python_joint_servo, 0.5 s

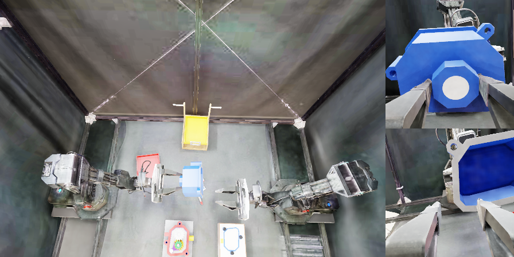R joints 12 -14 67 15 -65 -3, -26 -90 260, 4 98 20, 99 -1 -12, 32. L joints 8 5 61 6 -86 -2, 29 57 257, 0 -94 35, -100 0 1, 42. Camera -167 16 1135, 44 0 -90, 2 -100 1
right.servo_j([0.212, -0.245, 1.166, 0.263, -1.142, -0.056])
right.gripper.move(0.032)
left.servo_j([0.135, 0.085, 1.071, 0.105, -1.497, -0.039])
left.gripper.move(0.042)

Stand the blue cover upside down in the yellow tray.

right.servo_j([0.147, -0.122, 1.014, 0.198, -1.104, -0.022])
left.gripper.move(0.028)
